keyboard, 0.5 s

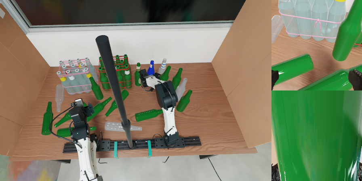R 214 857 668, 85 30 44, -44 -8 89, 66. L -359 796 400, -31 43 85, 94 1 34, 90. Camera 1008, -1 84 55, 100 1 0

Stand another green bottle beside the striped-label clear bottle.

R> a1 x41
